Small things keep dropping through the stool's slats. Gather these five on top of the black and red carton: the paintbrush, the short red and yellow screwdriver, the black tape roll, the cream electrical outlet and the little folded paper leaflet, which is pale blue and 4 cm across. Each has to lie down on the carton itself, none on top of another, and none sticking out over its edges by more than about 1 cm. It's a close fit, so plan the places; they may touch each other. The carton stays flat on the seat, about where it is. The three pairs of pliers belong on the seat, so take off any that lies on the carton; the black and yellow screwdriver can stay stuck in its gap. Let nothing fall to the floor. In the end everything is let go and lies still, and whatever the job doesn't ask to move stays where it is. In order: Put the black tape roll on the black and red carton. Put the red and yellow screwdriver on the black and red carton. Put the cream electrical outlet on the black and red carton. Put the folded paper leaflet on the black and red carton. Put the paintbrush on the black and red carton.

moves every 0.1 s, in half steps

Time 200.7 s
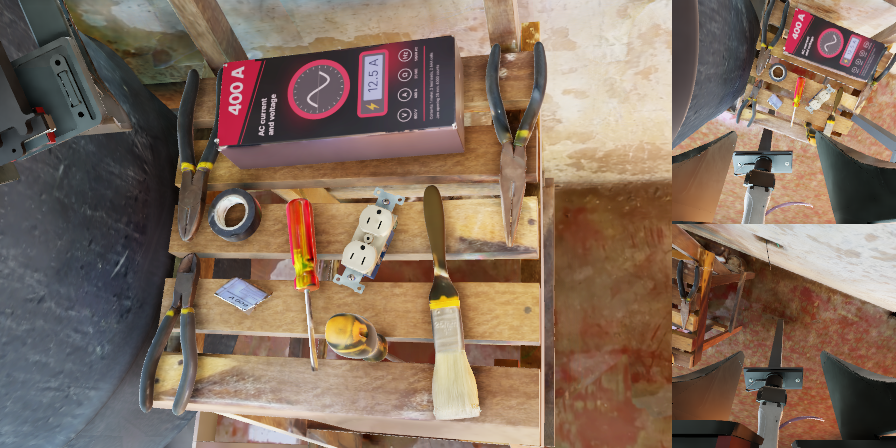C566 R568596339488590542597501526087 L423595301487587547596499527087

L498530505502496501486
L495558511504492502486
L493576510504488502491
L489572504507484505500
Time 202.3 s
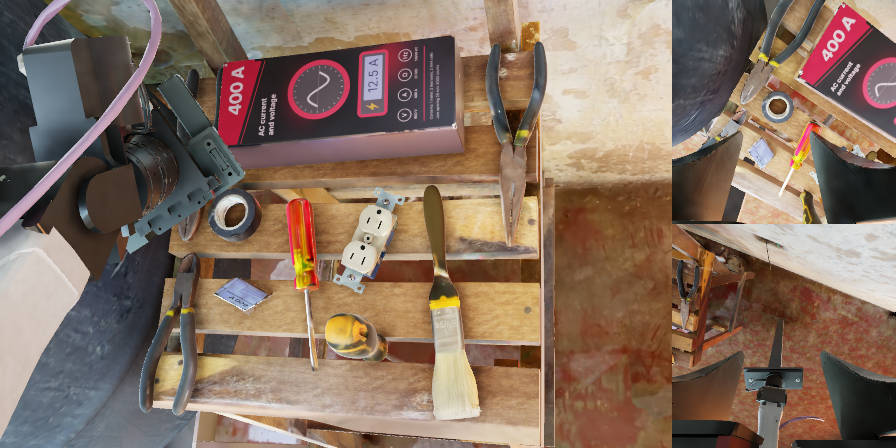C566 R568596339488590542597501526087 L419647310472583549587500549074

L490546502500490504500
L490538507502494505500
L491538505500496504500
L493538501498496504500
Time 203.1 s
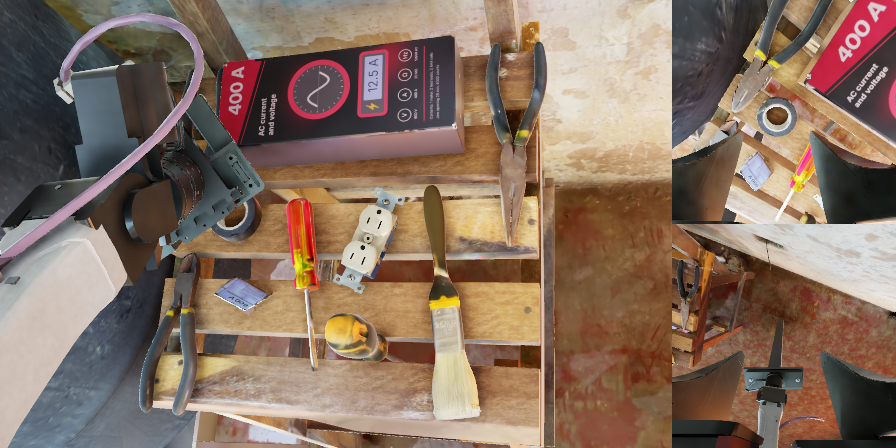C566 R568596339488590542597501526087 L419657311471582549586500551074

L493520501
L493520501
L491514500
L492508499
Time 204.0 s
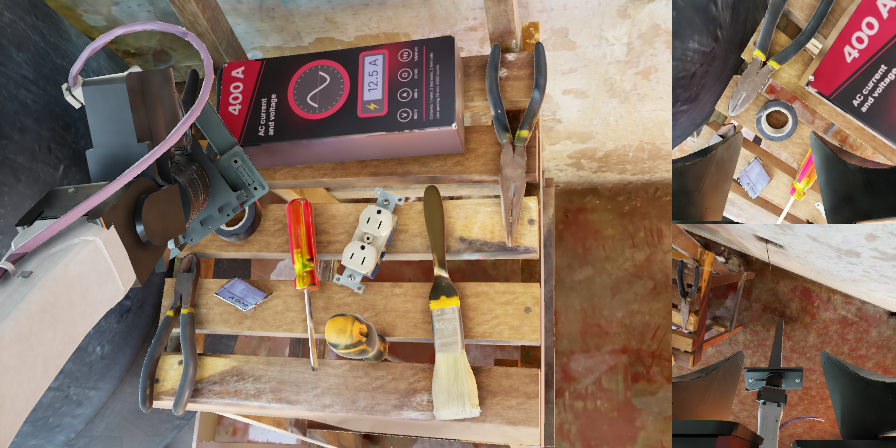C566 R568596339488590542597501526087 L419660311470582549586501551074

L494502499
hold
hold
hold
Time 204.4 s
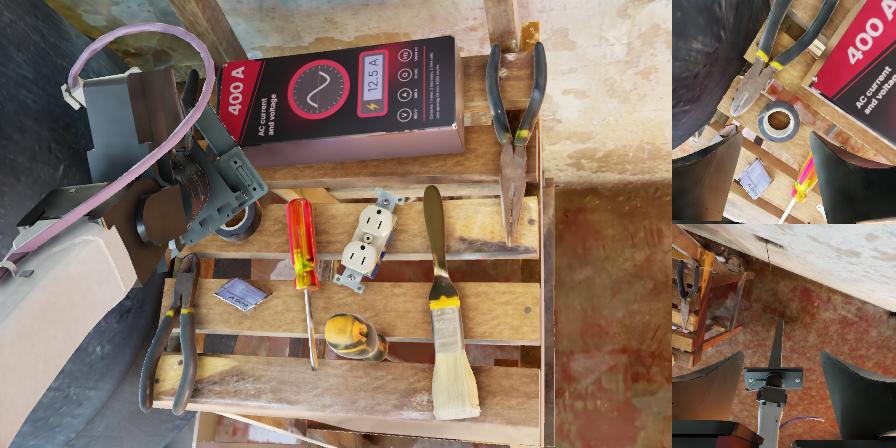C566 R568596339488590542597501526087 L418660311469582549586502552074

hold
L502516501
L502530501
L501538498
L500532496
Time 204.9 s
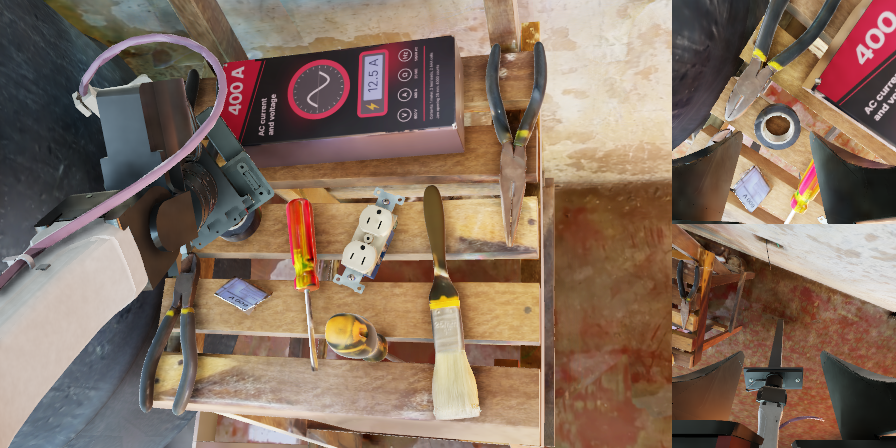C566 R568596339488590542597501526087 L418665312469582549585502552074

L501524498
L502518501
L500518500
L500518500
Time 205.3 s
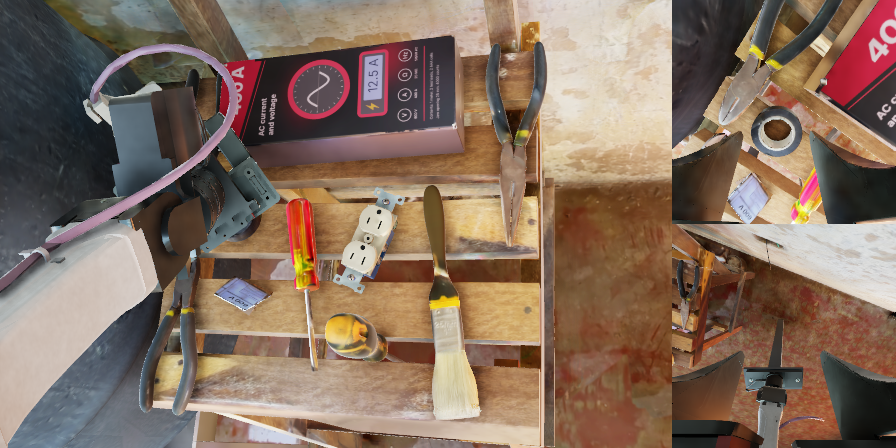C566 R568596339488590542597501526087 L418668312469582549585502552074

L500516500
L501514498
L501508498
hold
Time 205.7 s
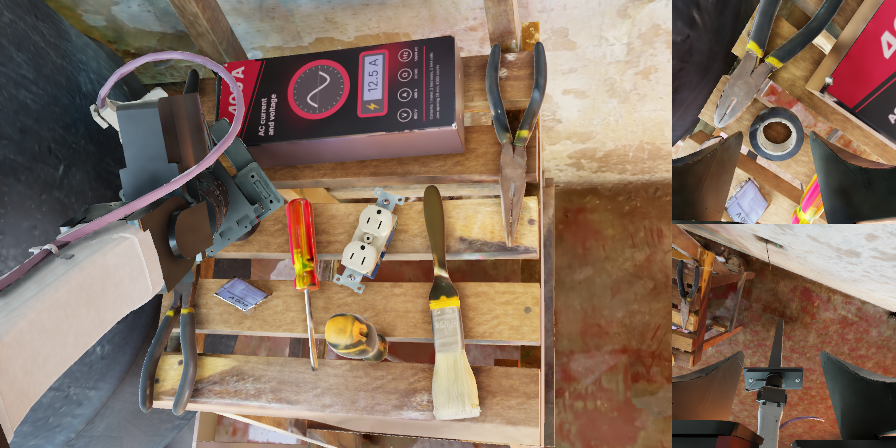C566 R568596339488590542597501526087 L418670312469582548585502552074

hold
hold
L500500500500500500460
L499498502500500500460
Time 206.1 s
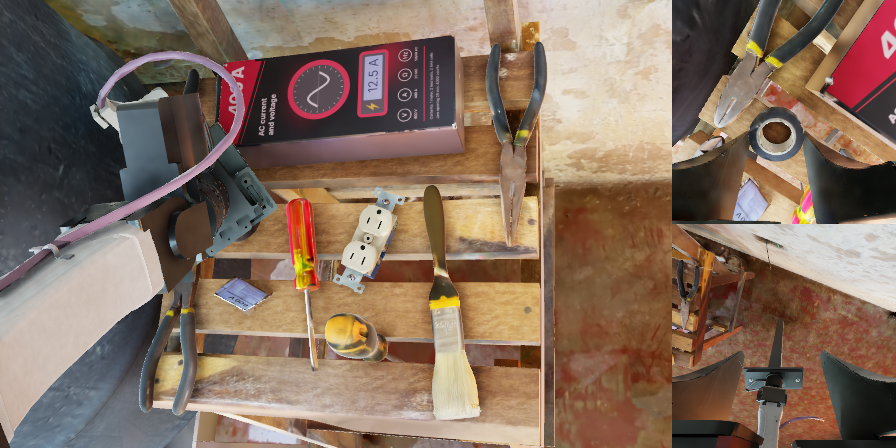C566 R568596339488590542597501526087 L418670312469582548585502552056

L500500500500500500460
L500498500500500500460
L500498500500500500460
L500498500500500500460
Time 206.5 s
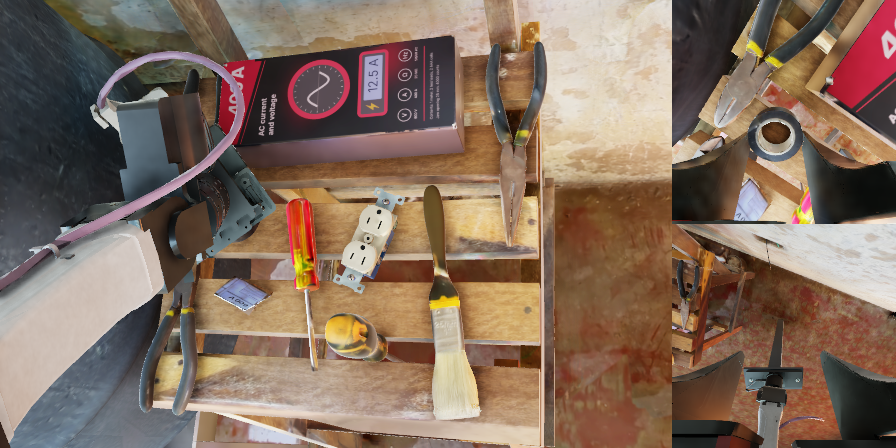C566 R568596339488590542597501526087 L418670312469582548585502552055

L500476500
L502454501
L500416504
L500380520511500500490
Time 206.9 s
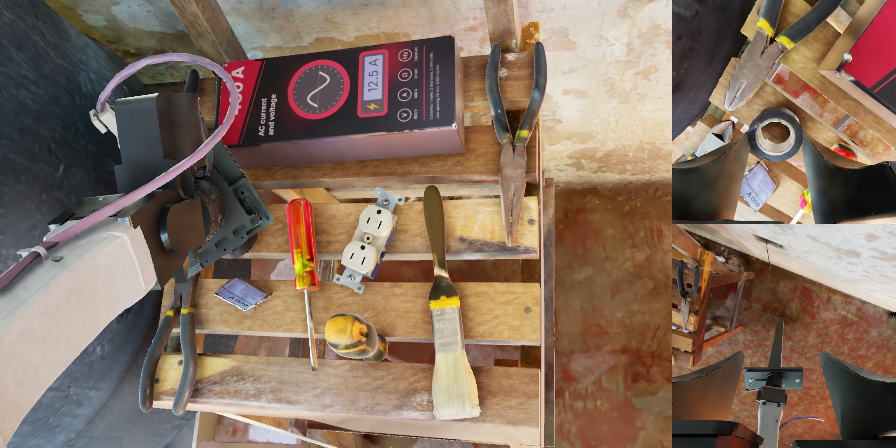C566 R568596339488590542597501526087 L418667307469586541585506552055

L507356553520500500490
L513354571522500501490
L523390582517500501490
L529426583515500500490
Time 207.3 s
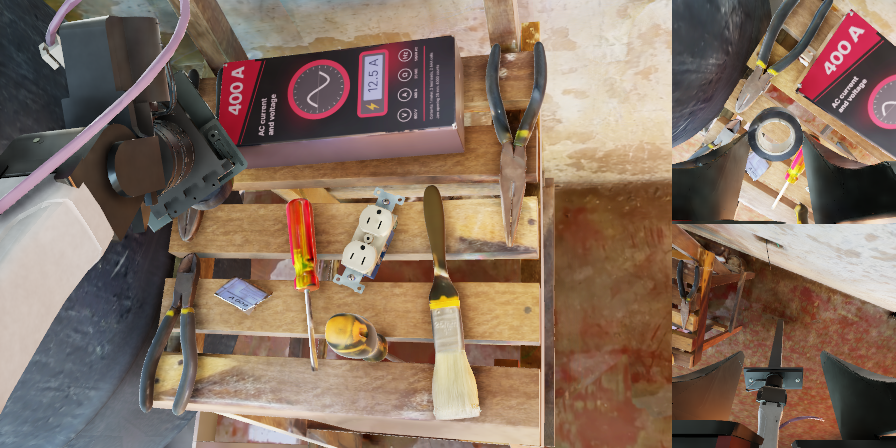C566 R568596339488590542597501526087 L420649316469583547585503552055

L529458574509500500490
L520478548
L517480545
L516480544506500501490
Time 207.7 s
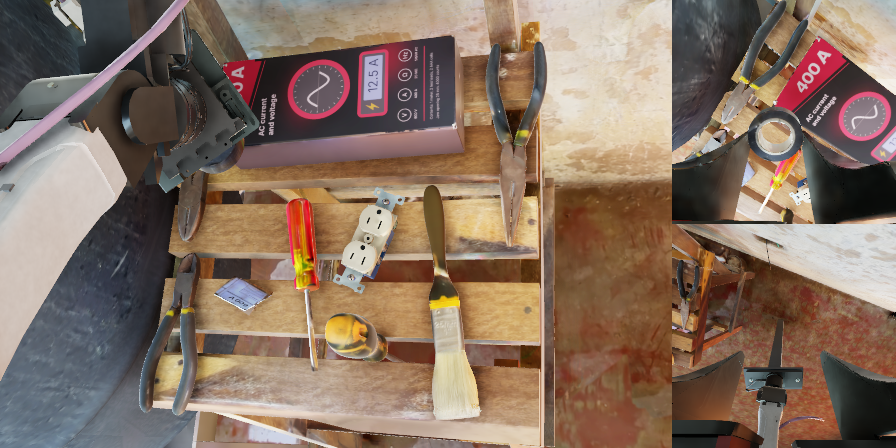C566 R568596339488590542597501526087 L423648323469583546585503552055

L516482542
L514484537
L513482534
L512480532
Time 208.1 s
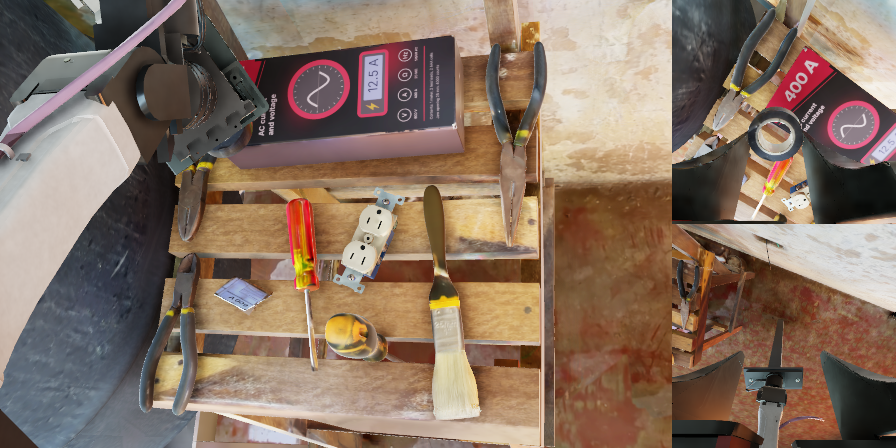C566 R568596339488590542597501526087 L425649327469583547585503552055

L512480532
L512482532
L511482529
L510482522
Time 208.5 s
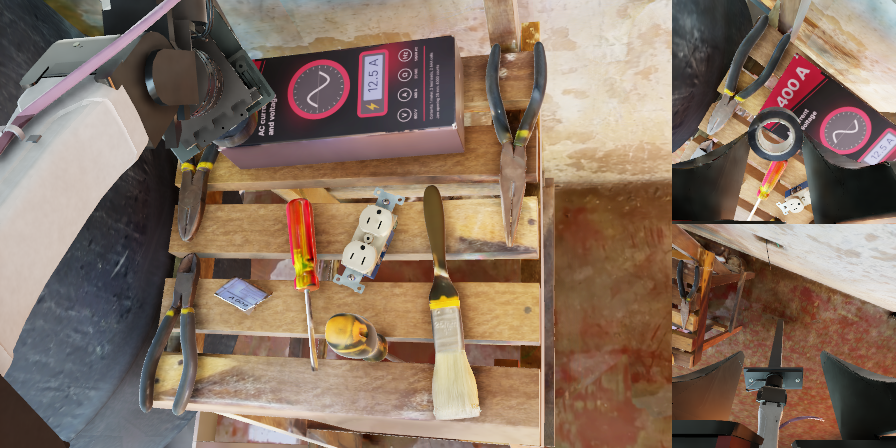C566 R568596339488590542597501526087 L426649330468583547585503552055

L508480517
L506480516
L506480516
L506480516
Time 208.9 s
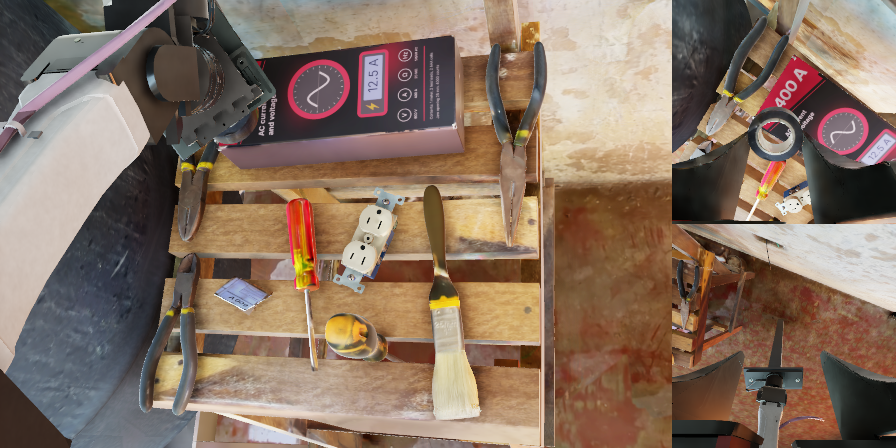C566 R568596339488590542597501526087 L426648331468582547585503552055

L503484512
L502490505
hold
hold
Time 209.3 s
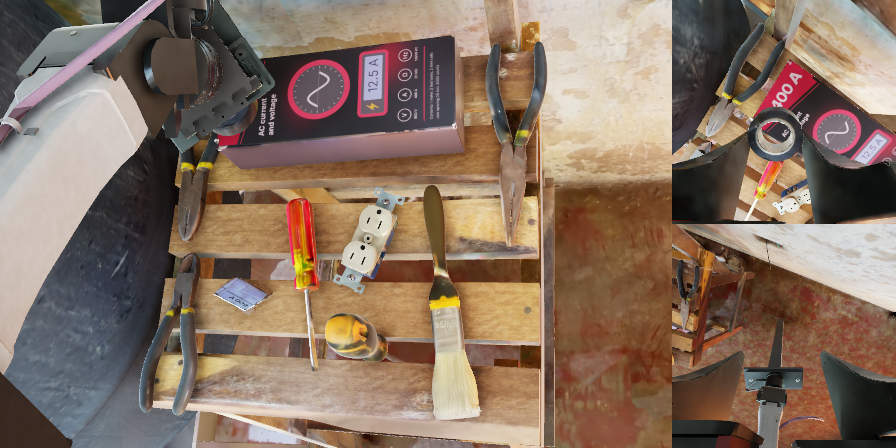C566 R568596339488590542597501526087 L427647332468582548585502552055

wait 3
L503512503
L505524504
L505530504
L503528499
L500530491
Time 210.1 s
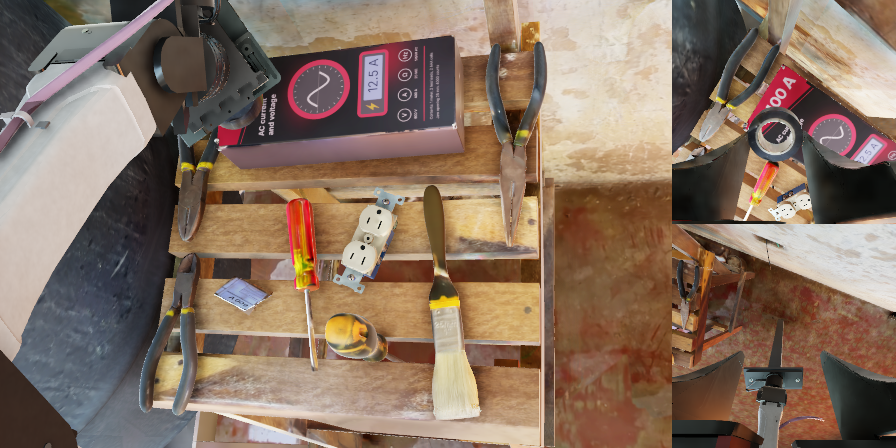C566 R568596339488590542597501526087 L427648334469581550586501552055

L499534488
L497540486
L499546482493500501490
L499546482493500501490
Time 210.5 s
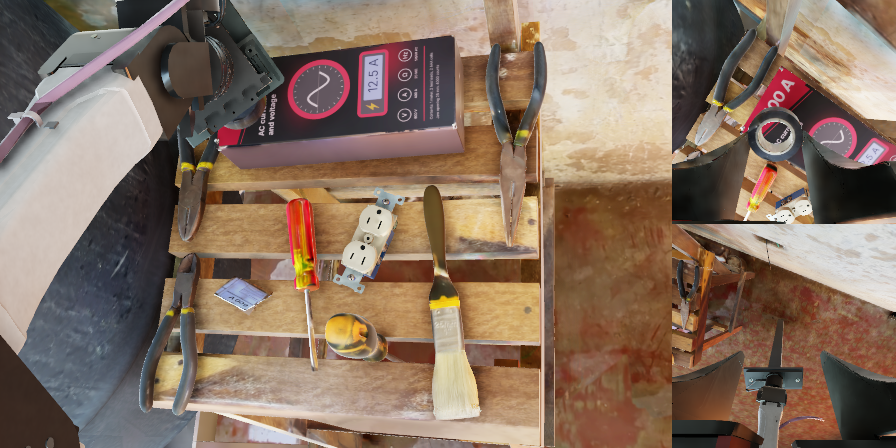C566 R568596339488590542597501526087 L428650335469580551585501552055

L499540482493500501490
L497534481493500501490
L496528483
L496526483
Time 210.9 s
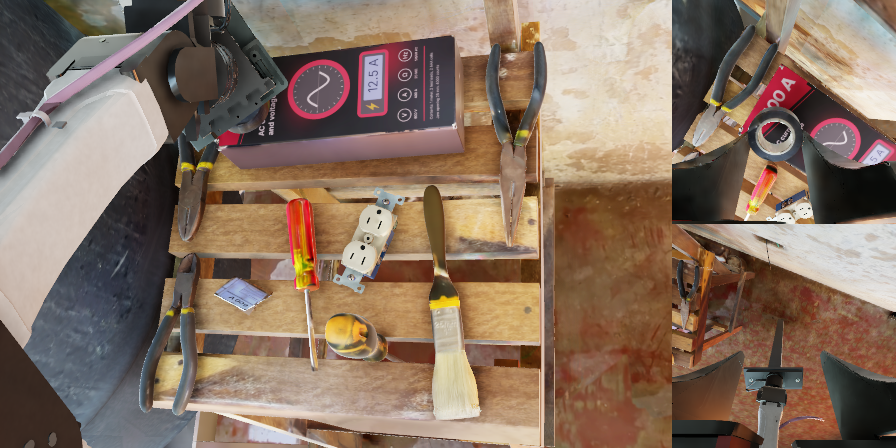C566 R568596339488590542597501526087 L428652334469581550585501552055

L498526484
L496526483
L497520486
L499510493
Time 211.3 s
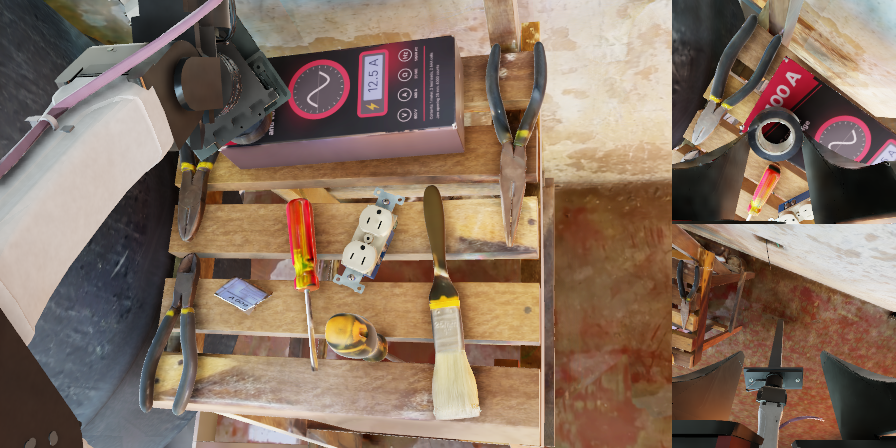C566 R568596339488590542597501526087 L427655332468582548585503552055

hold
hold
hold
L500500500500500500514
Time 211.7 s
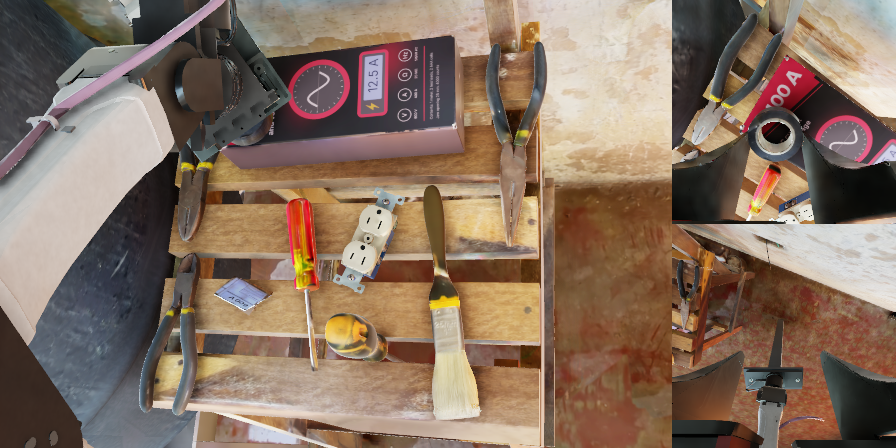C566 R568596339488590542597501526087 L427655332468582548585503552055

L500500500500500500512
L500500500500500500511
hold
hold
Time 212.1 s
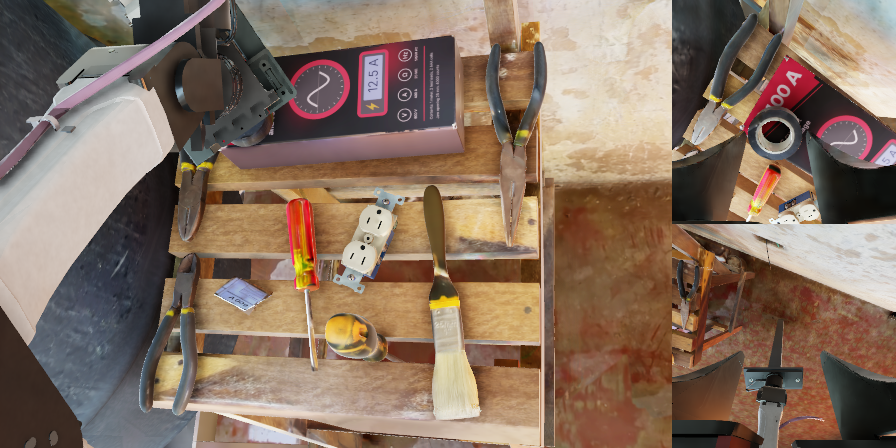C566 R568596339488590542597501526087 L427655332468582548585503552066

hold
L500486500
L500472500
L499446502
L501418512
L511430494508510497500
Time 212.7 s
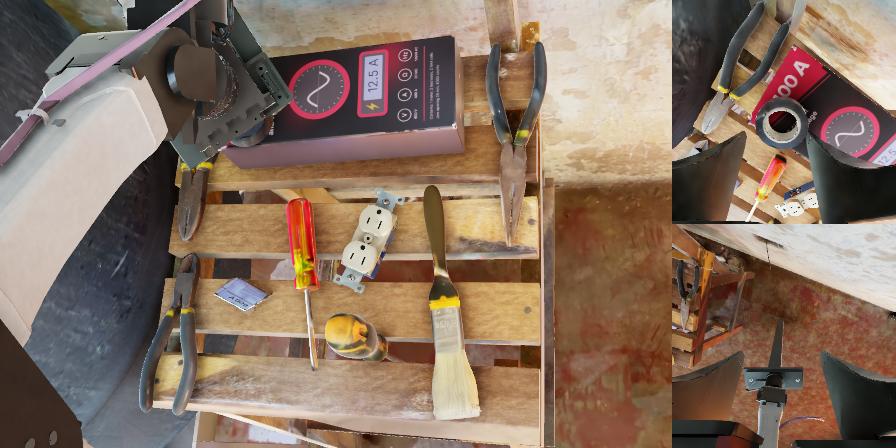C566 R568596339488590542597501526087 L427652330468584543585506552066

L522456470511522494500
L525476452507526494500
L533494436501534494500
L536504433499538493500
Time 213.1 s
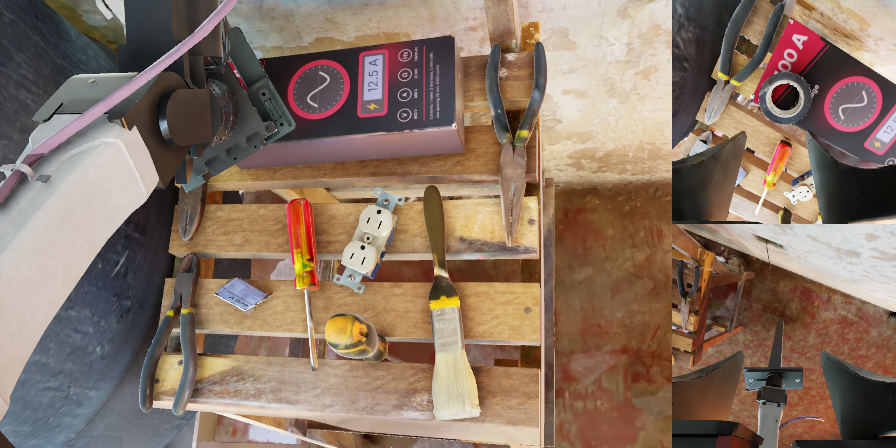C566 R568596339488590542597501526087 L430652321474584547590504543066

L533502436498536495500
L534502438498536495500
L534502443501536494500
L533504445501534494500
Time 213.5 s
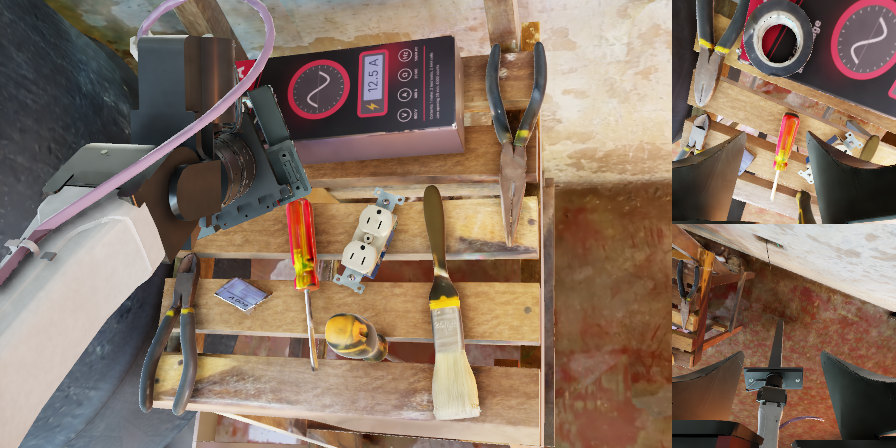C566 R568596339488590542597501526087 L433656310482586547596504529066

L527496464502528495500
L523496473502524495500
L520500478502522495500
L519502476502520495500
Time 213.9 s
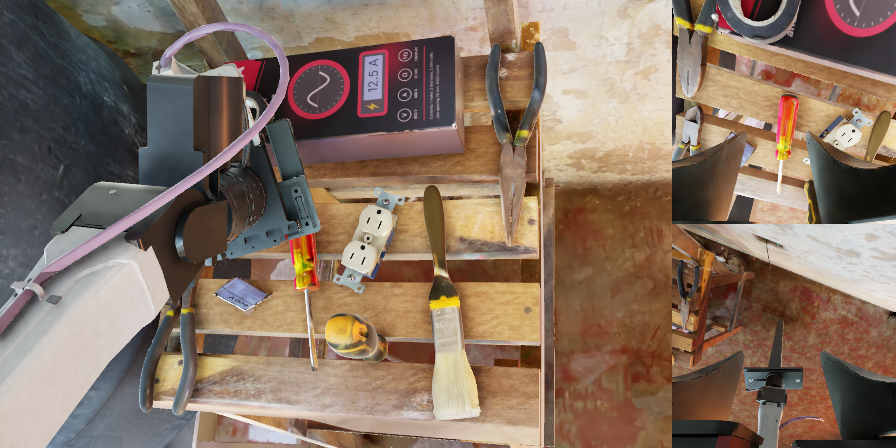C566 R568596339488590542597501526087 L435659305487587547598504520066

L520498480502518495500
L517494486504516495500
L517492490504514495500
L516492489504514495500
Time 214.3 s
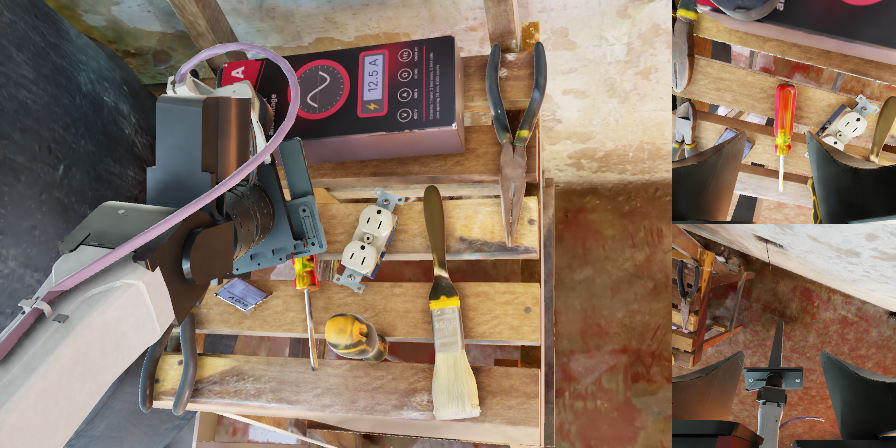C566 R568596339488590542597501526087 L436661301490588546599504515066

L516494489504514495500
L516494489504514495500
L514490493504512495500
L512486499506510496500
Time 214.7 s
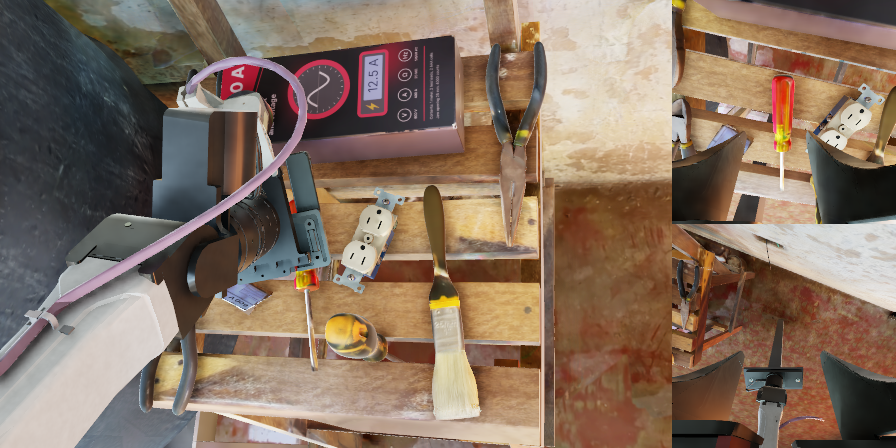C566 R568596339488590542597501526087 L437663299491588546599504512066

L512484503506508496500
L510484502506508496500
L509484504506506496500
L509484504506506496500
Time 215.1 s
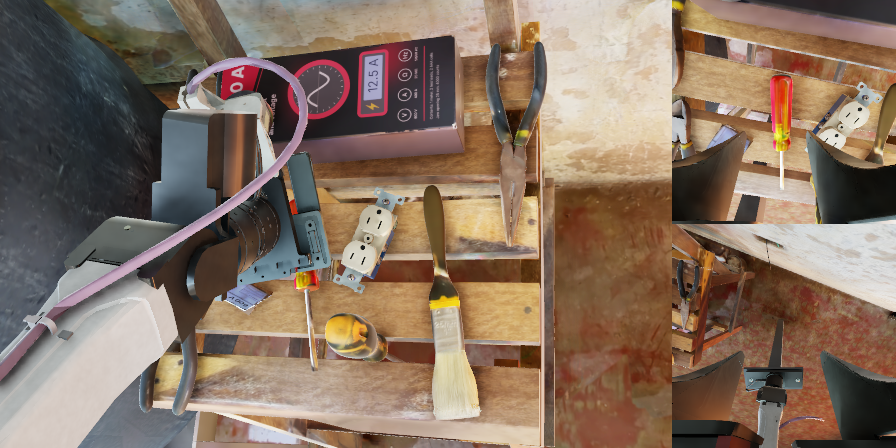C566 R568596339488590542597501526087 L438662299492588547599503511066

L507486503504506495500
L505492502
L504496502
hold
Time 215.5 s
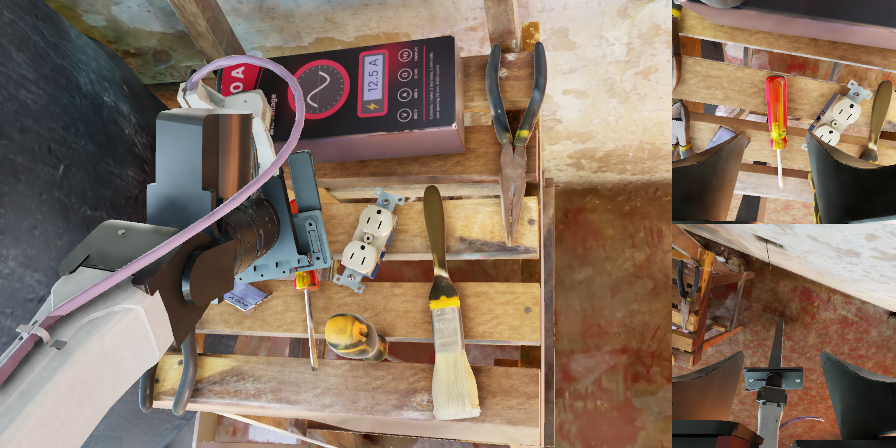C566 R568597339488590542597501526087 L439661300495587548600501508066

hold
hold
hold
hold
L499514502502498501476
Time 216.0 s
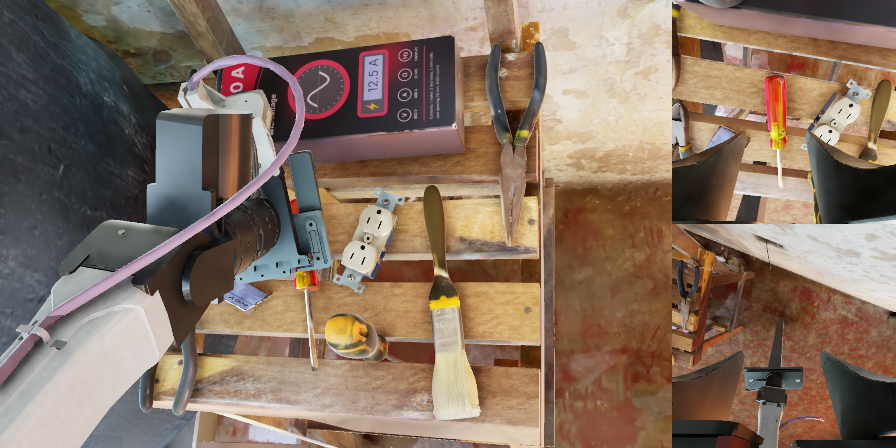C566 R568597339488590542597501526087 L439661300496587549600501508061

L499526502502496501476
L497538497497496501486
L494544489493494501500
L494544489492494503500
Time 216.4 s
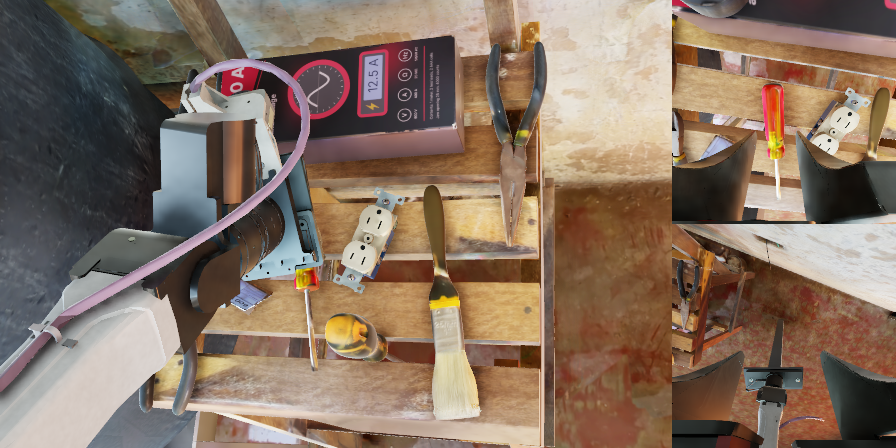C566 R568597339488590542597501526087 L439663302496585552600500508043

L494542489492494503500
L493540490492494503500
L493538490492494503500
L492538488492492503500
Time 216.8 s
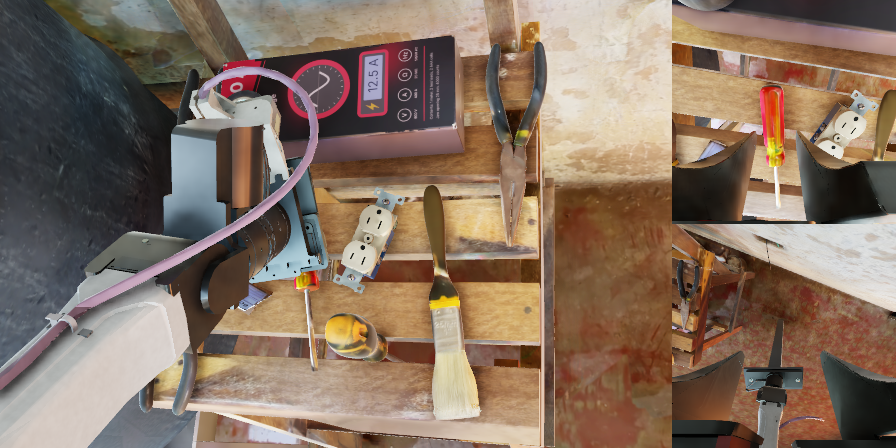C566 R568597339488590542597501526087 L439666302496586552600500508043

L492534488492492503500
L492530488492492503500
L492524488492494503500
L492522488492494503500
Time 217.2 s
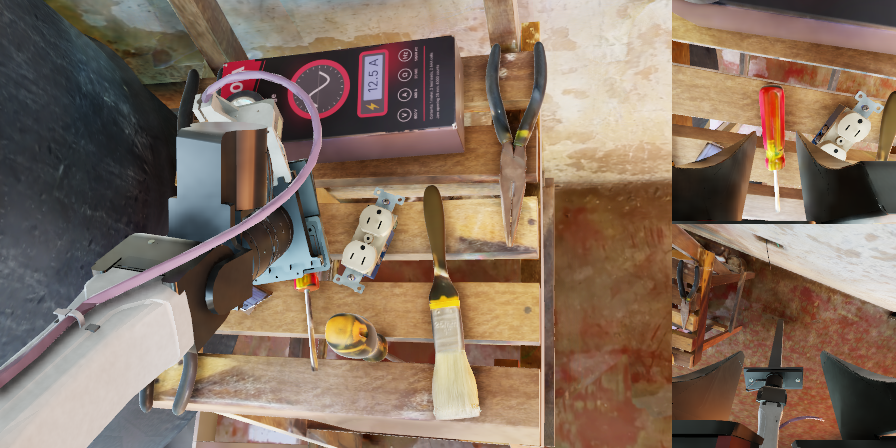C566 R568597339488590542597501526087 L439668302496586551600500508043

L494522489495494502500
L494520489494494504500
L493516490495496502500
L495508496
